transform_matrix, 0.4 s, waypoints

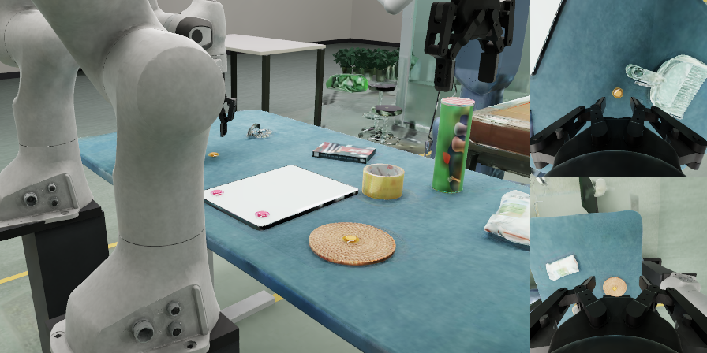R 344 -441 329, 1 -1 -100, -100 2 -1, 85. L 447 357 73, 0 0 -100, -62 78 0, 50. Camera -265 -823 449, 56 75 -35, 80 -60 0
right matrix: -0.017 -1.000 0.014 0.344 -1.000 0.017 -0.010 -0.441 0.009 -0.014 -1.000 0.329; gripper: 0.085
left matrix: -0.781 -0.624 0.002 0.447 -0.624 0.781 -0.002 0.357 -0.001 -0.003 -1.000 0.073; gripper: 0.050

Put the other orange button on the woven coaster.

right matrix: -0.017 -1.000 0.014 0.344 -1.000 0.017 -0.010 -0.441 0.010 -0.014 -1.000 0.329
left matrix: -0.783 -0.622 0.002 0.446 -0.622 0.783 0.000 0.356 -0.002 -0.001 -1.000 0.024
